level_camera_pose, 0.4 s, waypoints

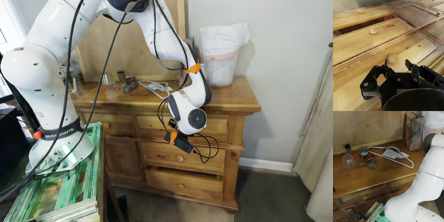R 14 502 743, -19 62 76, -82 -53 23, 66. Camera 349, -5 46 89, 99 10 0
R503626436481562576418447523066

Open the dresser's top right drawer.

R503634446481562576418447522066
